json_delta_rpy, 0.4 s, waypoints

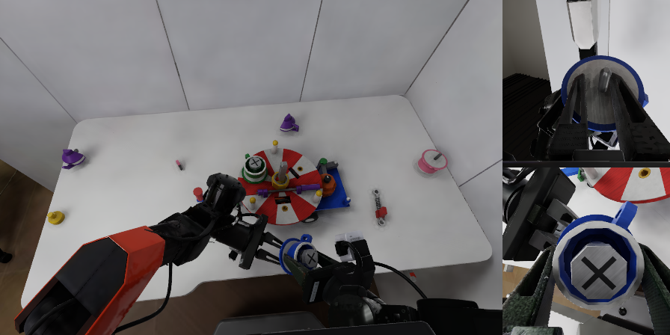R 170 -43 177, 71 44 -55, 19 -87 -45, 56. L 179 -15 154, -44 -87 -22, 89 -46 4, 18. Camera 73 61 688, 51 -5 -86, -9 -100 0

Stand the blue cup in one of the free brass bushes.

{"right": {"position": {"x": 0.4, "y": 0.5, "z": 3.5}, "rotation": {"roll": 0.8, "pitch": -0.2, "yaw": -0.1}, "grip": 0.44}, "left": {"position": {"x": 22.0, "y": 35.6, "z": 11.0}, "rotation": {"roll": -0.1, "pitch": -0.4, "yaw": 1.2}, "grip": 0.18}}
